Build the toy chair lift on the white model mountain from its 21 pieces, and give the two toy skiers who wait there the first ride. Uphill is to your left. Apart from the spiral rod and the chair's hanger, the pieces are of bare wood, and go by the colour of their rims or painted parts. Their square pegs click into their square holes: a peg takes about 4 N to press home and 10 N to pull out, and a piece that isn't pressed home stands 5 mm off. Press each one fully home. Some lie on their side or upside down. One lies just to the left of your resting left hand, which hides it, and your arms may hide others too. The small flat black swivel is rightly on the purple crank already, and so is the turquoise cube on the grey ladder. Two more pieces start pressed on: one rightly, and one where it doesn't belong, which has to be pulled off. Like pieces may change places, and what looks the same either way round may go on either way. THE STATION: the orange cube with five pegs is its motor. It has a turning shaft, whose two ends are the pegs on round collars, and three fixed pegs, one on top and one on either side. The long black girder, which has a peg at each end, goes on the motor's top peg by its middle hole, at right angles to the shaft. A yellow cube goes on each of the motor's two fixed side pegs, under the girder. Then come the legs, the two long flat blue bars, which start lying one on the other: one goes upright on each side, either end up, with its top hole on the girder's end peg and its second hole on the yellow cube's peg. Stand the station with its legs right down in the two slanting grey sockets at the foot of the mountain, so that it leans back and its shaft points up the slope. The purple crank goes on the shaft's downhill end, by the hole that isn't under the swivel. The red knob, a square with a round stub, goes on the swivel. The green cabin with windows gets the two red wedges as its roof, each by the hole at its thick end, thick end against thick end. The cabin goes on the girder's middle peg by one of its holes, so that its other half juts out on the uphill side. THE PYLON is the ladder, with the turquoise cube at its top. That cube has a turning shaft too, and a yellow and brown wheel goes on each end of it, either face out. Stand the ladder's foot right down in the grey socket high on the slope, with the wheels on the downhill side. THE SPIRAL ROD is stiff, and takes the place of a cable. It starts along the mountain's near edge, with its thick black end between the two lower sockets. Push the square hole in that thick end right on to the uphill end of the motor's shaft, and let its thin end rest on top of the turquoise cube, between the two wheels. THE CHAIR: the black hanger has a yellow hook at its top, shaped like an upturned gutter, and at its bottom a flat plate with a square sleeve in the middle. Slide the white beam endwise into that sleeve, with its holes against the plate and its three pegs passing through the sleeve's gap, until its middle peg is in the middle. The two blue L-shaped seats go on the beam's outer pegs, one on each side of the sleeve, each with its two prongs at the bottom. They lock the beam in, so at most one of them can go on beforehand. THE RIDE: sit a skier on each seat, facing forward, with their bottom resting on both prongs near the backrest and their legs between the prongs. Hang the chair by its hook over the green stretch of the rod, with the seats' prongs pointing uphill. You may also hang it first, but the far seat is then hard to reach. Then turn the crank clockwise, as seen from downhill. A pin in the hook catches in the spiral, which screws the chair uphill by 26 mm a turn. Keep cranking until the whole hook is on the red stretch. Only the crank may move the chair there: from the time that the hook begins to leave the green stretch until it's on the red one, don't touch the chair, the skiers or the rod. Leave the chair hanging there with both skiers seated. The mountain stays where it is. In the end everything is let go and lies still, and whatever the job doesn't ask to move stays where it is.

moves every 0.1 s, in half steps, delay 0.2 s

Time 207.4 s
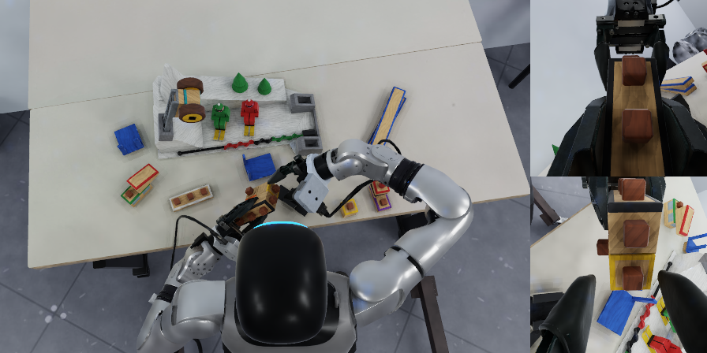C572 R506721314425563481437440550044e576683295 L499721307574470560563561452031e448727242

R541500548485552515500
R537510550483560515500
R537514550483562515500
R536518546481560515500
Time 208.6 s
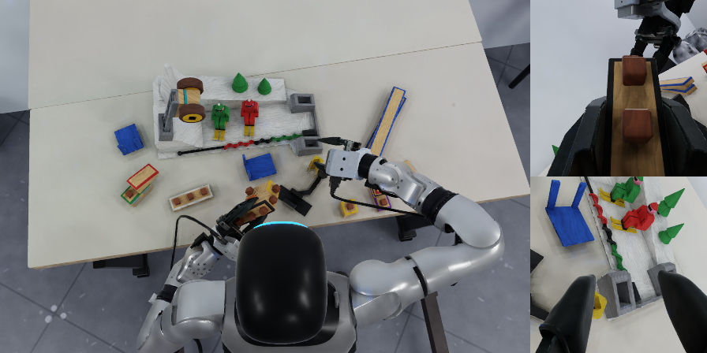C572 R527724337426547548525453585044e585681282 L499721307574470560563561452031e448727242

R547526521479564513500
R549526517479562513500
R547528515479562513500e504516496
R546526510481562513500e502518500
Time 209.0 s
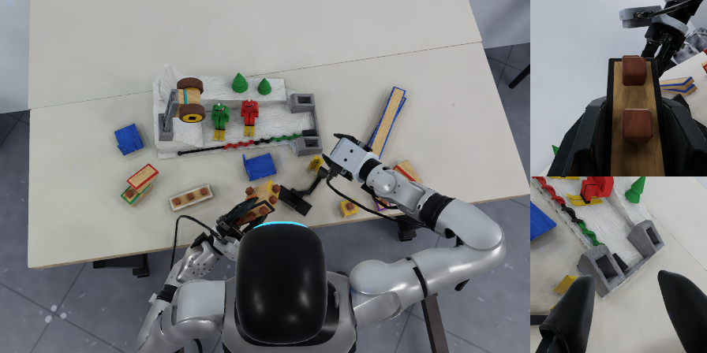C572 R534727342444547568558465573044e585681281 L499721307574470560563561452031e448727242

R541518512483560513500
R543510514485560513500
R546518508483560513500
R546518504483562513500
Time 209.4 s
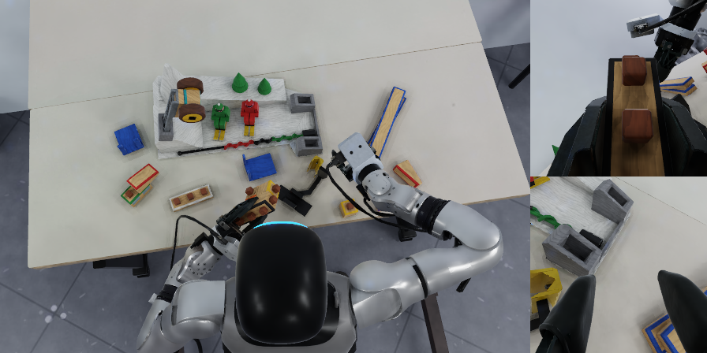C572 R542732344468552579584478549044e585684281 L499721307574470560563561452031e448727242

R546520500483562513500
R546520498483562515500
R548518501485562515500
R544516498485556513500
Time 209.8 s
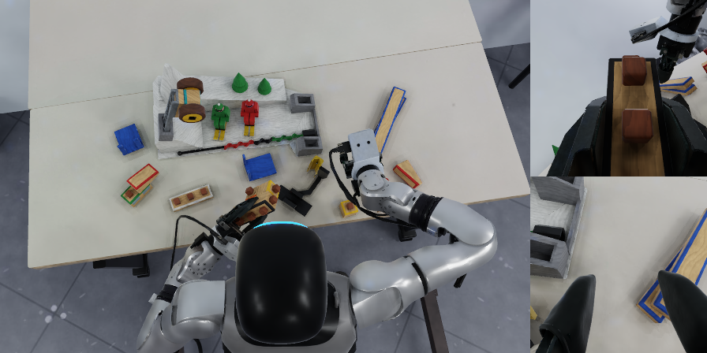C572 R549735345493559580598488518044e584686284 L499721307574470560563561452031e448727242

R540514496487548509500
R534510494490540507500e500546494
R530508496492538508500
R532498500493542510500
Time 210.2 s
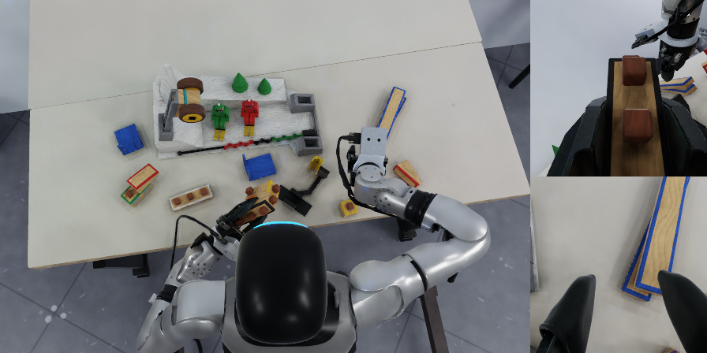C572 R556739344514566573599495486044e583690285 L499721307574470560563561452031e448727242

R540490504495548510500
R534488504500534506500
R526482505504518498500
R516488503504504496500
